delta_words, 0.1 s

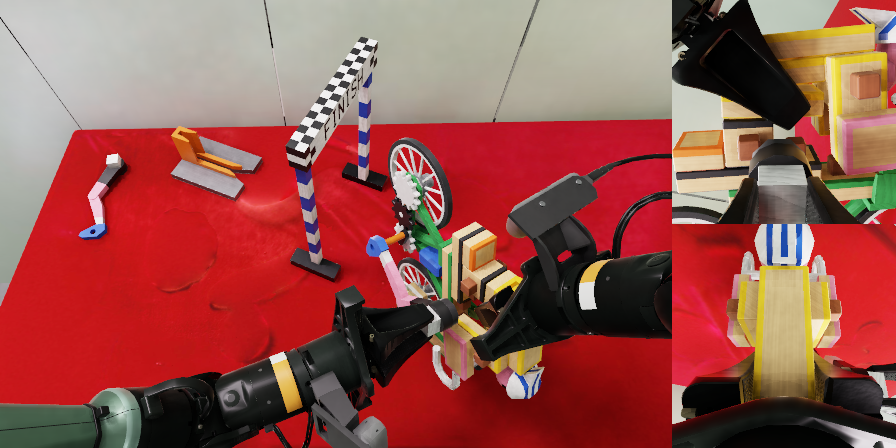R 153 463 182, -30 90 31, -83 -10 -54, 31. L 66 457 159, 89 11 44, 5 94 -34, 19. Camera 693, -3 85 52, 100 4 0

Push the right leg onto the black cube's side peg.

R right 1 up 1 away 1 cw 1 close 31 L left 5 up 11 near 5 tipright 1 close 19
